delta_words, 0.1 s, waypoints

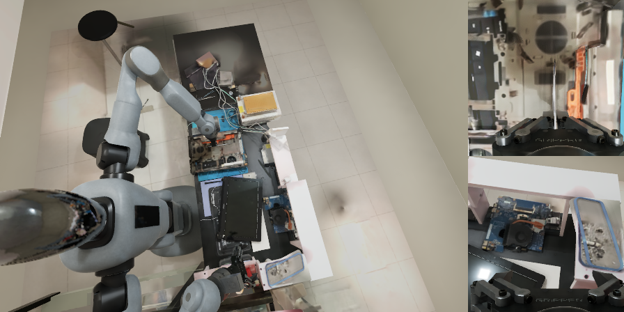R 71 860 -160, 55 81 18, 31 -1 -95, 102. L -117 1130 417, 4 100 0, -14 1 99, 4. Camera 1165, 0 96 29, 100 0 0

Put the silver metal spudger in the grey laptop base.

L down 12 away 2 tipaway 1 close 4
